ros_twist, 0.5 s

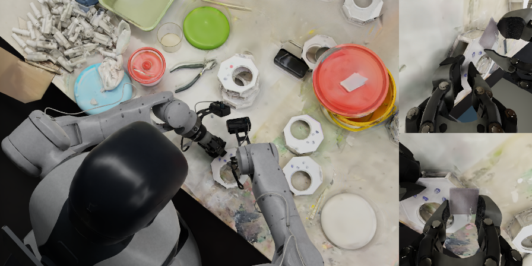R 388 -86 47, 6 16 -99, 83 -56 -4, 40. L 351 -23 45, 18 -69 -70, 7 -70 71, 4. Camera 96 -185 1858, 13 14 -98, 71 -70 0

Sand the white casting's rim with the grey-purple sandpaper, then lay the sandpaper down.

right_twist: {linear: {x: -0.004, y: -0.018, z: -0.001}, angular: {x: 0.04, y: -0.04, z: -0.01}}
right_gripper: {position: 0.034}
left_twist: {linear: {x: 0.000, y: 0.000, z: 0.000}, angular: {x: 0.00, y: 0.00, z: 0.00}}
left_gripper: {position: 0.007}
